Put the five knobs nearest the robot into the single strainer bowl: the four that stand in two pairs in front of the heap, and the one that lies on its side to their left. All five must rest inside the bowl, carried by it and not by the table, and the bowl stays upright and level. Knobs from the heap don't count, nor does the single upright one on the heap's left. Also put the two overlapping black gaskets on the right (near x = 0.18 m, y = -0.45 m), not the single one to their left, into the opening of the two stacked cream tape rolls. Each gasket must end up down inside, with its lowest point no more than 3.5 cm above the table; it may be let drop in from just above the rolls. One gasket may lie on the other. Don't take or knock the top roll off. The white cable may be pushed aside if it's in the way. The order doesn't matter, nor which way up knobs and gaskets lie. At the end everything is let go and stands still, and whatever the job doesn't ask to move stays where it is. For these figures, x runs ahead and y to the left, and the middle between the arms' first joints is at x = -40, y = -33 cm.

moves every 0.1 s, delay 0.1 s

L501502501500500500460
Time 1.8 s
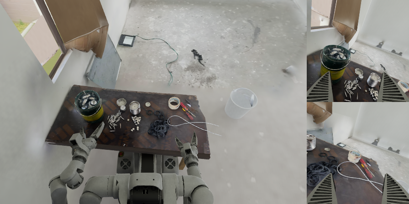C556 R556793383498536593594470514119e521757226 L413752378503536593594468509119e402769238

L503504502499501501460
L510513507497503503460e488486495
L516521512496505505460e480481497
L526531515494507507467
L529536518493508509491
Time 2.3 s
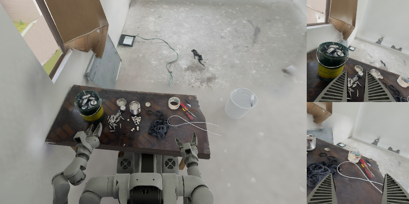C556 R556793383498536593594470514119e521757226 L418759382506540591596472506037e396765240

L530536520493509510500e453473531
L529535521493509509500e450464538
L531539519491509509500
L528538520492509510500
L527534522492509510500e462449570
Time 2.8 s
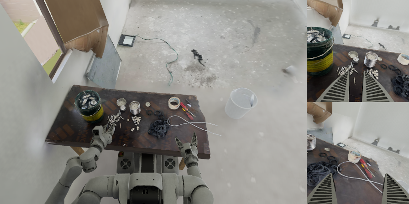C556 R556793383498536593594470514119e521757226 L434779392513555583599487494031e375751260

L525533522491508509500e469433578
L525537520488507509500
L524535519487506509500
L517528520487505509500
L510518525488506506500
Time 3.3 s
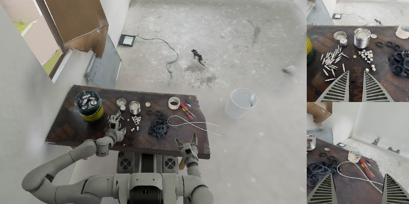C556 R556793383498536593594470514119e521757226 L448802397515574565598495482031e365724297

L511506524491504504500e506483564
L512499521493502505500e506473560
L517505521489506507500e514463577
L520514522483510509500e526457593
L521518521482519511500e530456592
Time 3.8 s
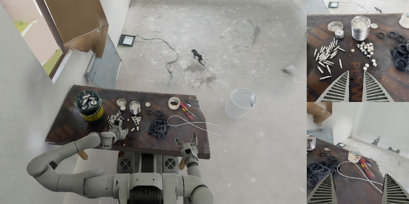C556 R556793383498536593594470514119e521757226 L451811400516582556598495480031e367721313

L519522519481528514500e536454591
L514520518485535515500e536454579
L506516517489538515500e534458564
L496507517494535513500e527466545
L494496517499525508500e516480523
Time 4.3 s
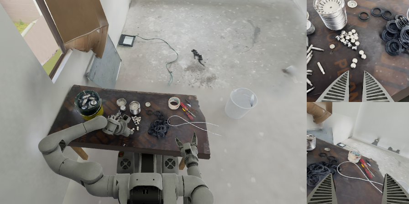C556 R556793383498536593594470514119e521757226 L460822402523592531585497447031e375715335

L499498507499514503500
L501502500499509501500
L500502501500505500500
hold
L499502499
